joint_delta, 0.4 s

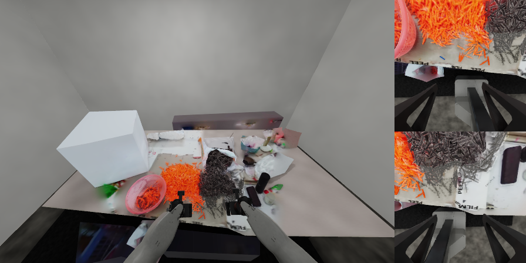R joints 3 -27 28 103 -78 -54 -60, 452 -167 203, 29 1 -96, 0 -100 -1, 89. L joints -4 27 -27 -103 77 54 -59, 445 173 198, 29 0 -96, 1 -100 0, 89. Torso joints -52. Base. Camera 151 61 1015, 83 1 -56, -1 -100 -2

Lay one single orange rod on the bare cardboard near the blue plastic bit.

R500500500500500500500499 B520500500
